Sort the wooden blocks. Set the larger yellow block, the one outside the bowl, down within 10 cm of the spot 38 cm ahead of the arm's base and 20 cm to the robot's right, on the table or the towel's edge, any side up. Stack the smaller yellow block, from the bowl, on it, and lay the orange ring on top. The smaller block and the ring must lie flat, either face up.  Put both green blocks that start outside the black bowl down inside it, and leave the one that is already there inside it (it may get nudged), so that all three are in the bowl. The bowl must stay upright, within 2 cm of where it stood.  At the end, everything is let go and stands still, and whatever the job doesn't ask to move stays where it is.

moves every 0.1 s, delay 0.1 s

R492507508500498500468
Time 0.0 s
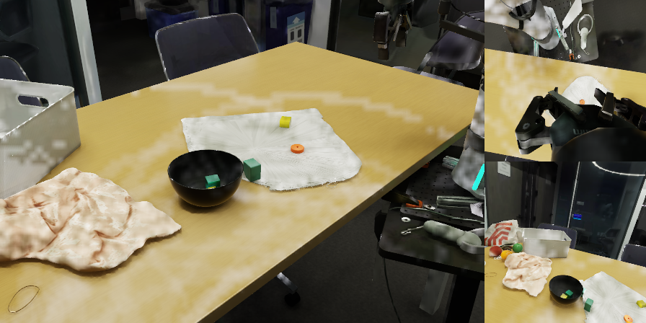C531 R586584504511599500437507423087e696513479

R484514516500497501468
R476521524500495501471
R472526531500493501480
R470528535499492500489
R469528536499491500500
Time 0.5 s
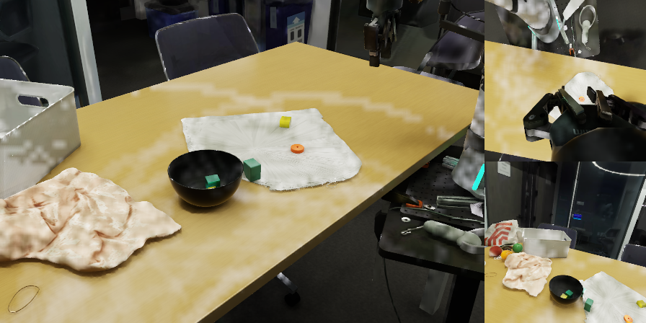C531 R580589509509600500440505420056e691509481

R469528535500491500500
R468527535500490501500
R468526534500490501500
R467524534500490501500
R466523535500490501500
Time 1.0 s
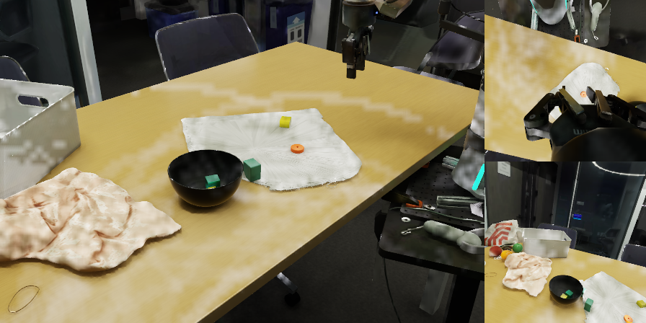C531 R569602521507600500448504414054e676502488

R465523535500490501500
R464523535500490501500
R464524536500489501500
R464524536500489501500
R464525536500489501500
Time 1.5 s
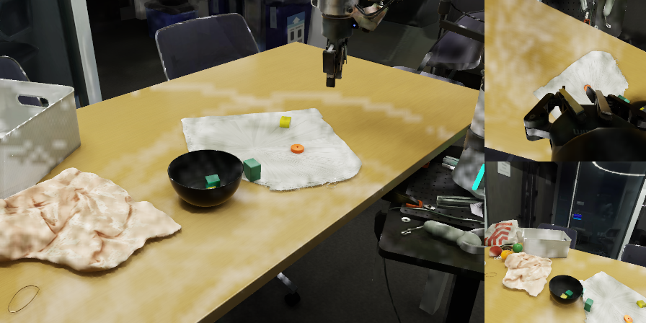C531 R560610530505600501457502410054e662499494

R463525536500490501500
R463525536500490501500
R463526536500490501500
R463527536500490501500
R464528536500490501500
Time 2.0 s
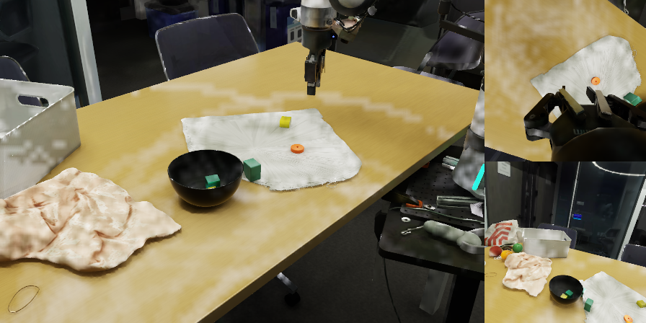C531 R549620541503600500467501406055e647499503

R465528535500490501500
R473520528500492501500
R475518525500493501500
R478516522501494501500
R479515521501494501500
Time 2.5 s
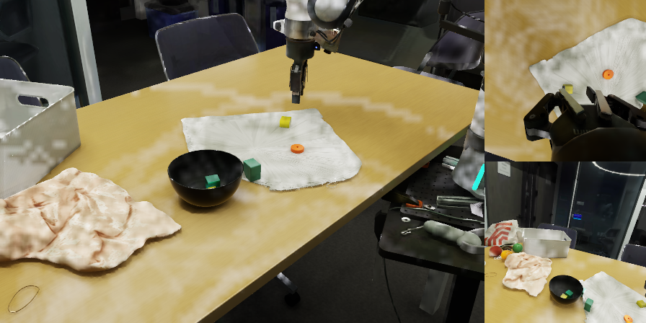C531 R540630550502600499475499403055e634502512

R482513519501495501500
R485512517501495501500
R488510515501496501500
R490508514502496501500
R491507513502496501500
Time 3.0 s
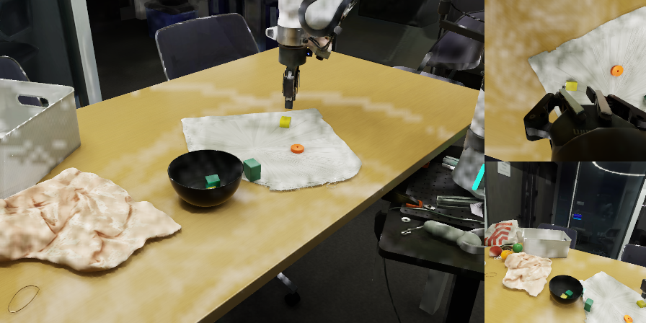C531 R536635554501600499478499402055e627504516

R491507512502496501500
R491506511501497501500
R492506511501497501500
R493504511501497501500
R494502510501497501500
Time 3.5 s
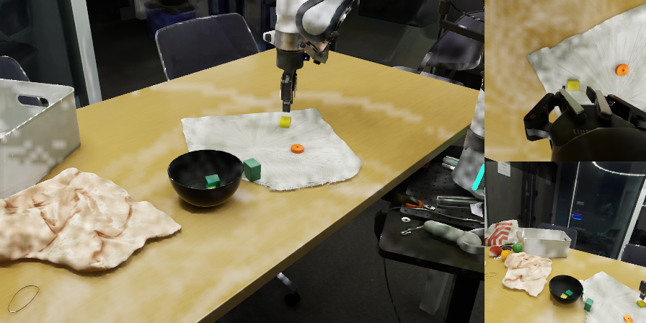C531 R534639555501600499480499402055e625506517

R495499509
R495498508
R495497508
R495497508
R496498507
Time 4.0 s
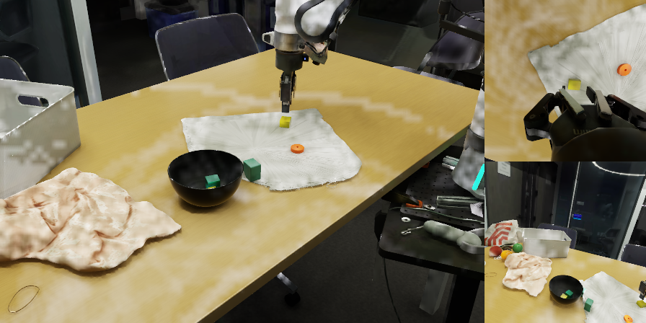C531 R534639556501600499481499402055e624506518

R498499505
R499501502
hold
hold
hold
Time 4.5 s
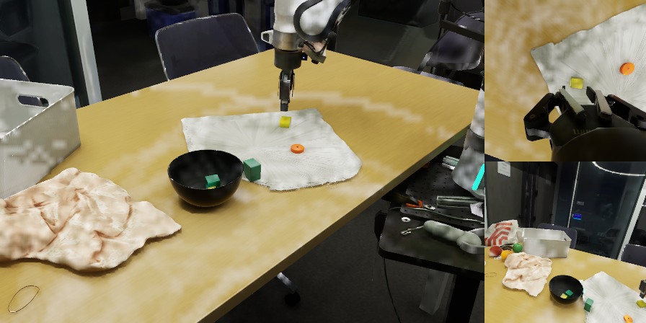C531 R533639557500600500482500402055e623507519

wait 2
R501507496500503500500
R501514494500505500500
R502514493500506500500
R502517493500506500500
R503517493501506500500
R504516493501506500500
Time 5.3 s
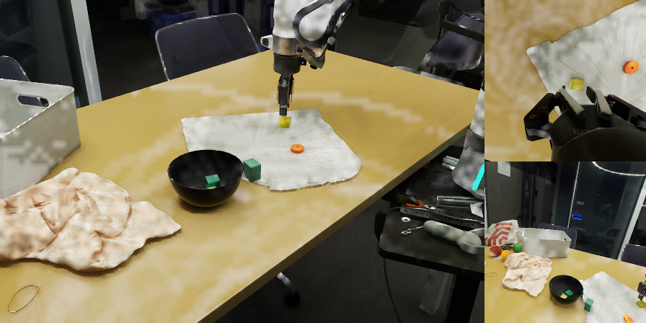C531 R532642557500600499480499402055e622508520

R505514494501506499500
R505510494501505499500
R505509495501504500500
R504509496501503500500
R505510496500503500500
